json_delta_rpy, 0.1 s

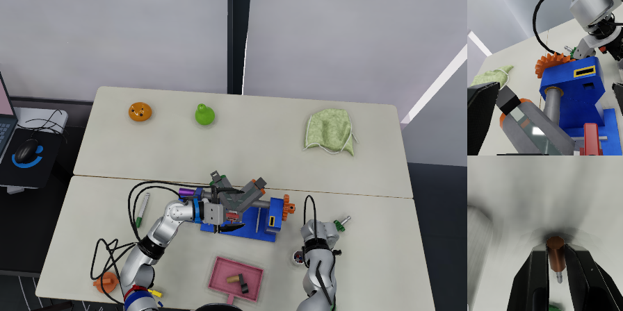R 260 -271 12, -24 -5 -97, 20 -98 0, 12. L 340 -23 239, 19 -95 -24, -88 -6 -47, 81. Camera 39 -18 1109, 47 3 -88, 6 -100 0

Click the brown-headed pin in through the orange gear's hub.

{"right": {"position": {"x": 1.2, "y": 0.0, "z": 7.6}, "rotation": {"roll": 0.2, "pitch": -0.4, "yaw": 0.0}, "grip": 0.00}, "left": {"grip": 1.00}}
